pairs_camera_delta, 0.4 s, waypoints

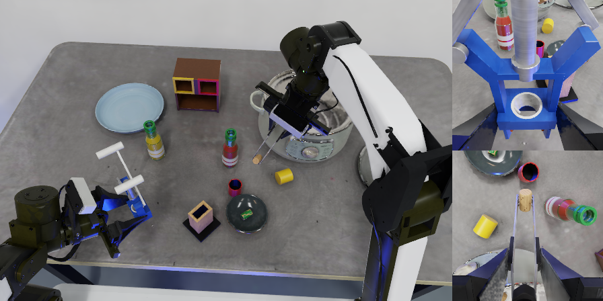R 112 -43 698, -26 53 81, -79 -60 14, 27. L -183 120 662, 75 -16 64, 56 68 -48, 46. Camera 726, 1 -58 -81

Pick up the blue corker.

R: position x=-43 y=+32 z=+8 rotation rx=-10.2 ry=-4.6 rz=+8.1 grip=-27 | L: position x=+0 y=+0 z=+0 rotation rx=-0.1 ry=-0.1 rz=-0.1 grip=-46
